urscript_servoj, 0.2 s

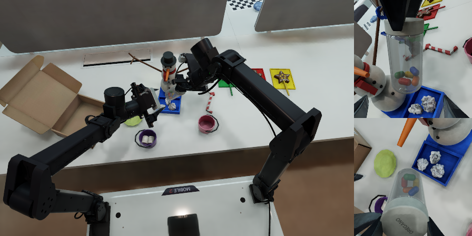R joints 30 98 99 -57 -16 23, 359 -51 226, 31 51 -81, 26 -86 -44, 43. L joints -26 81 48 12 30 46, 347 39 191, 48 -81 -33, -82 -28 -50, 70. Camera -101 5 824, 49 -3 -87, -11 -99 -2
servoj([0.5219, 1.7057, 1.7279, -0.9947, -0.2787, 0.4052]) # right
rq_move(129) # right
servoj([-0.4598, 1.4162, 0.8442, 0.2013, 0.5263, 0.8005]) # left
rq_move(51) # left

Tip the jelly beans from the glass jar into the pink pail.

servoj([0.5230, 1.7054, 1.7278, -0.9941, -0.2797, 0.4089]) # right
rq_move(255) # right
servoj([-0.4603, 1.4193, 0.8476, 0.2108, 0.5232, 0.7994]) # left
